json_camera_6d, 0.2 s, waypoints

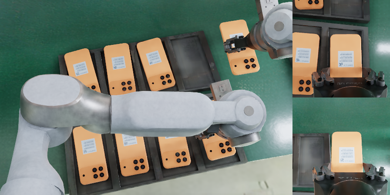R 259 -140 1011, -6 0 100, 99 -16 6, 77. L 186 90 998, 2 18 98, 97 -25 2, 77. Camera 1022, 0 -33 -94
{"right": {"position": [0.259, -0.140, 1.011], "rotation": [-0.163, -0.987, -0.012, 0.985, -0.163, 0.056], "gripper": 0.077}, "left": {"position": [0.186, 0.090, 0.998], "rotation": [-0.248, -0.953, 0.177, 0.969, -0.248, 0.022], "gripper": 0.077}}

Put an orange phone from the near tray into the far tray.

{"right": {"position": [0.260, -0.140, 1.011], "rotation": [-0.162, -0.987, -0.014, 0.985, -0.162, 0.056], "gripper": 0.036}, "left": {"position": [0.186, 0.092, 1.009], "rotation": [-0.248, -0.953, 0.177, 0.969, -0.248, 0.022], "gripper": 0.036}}
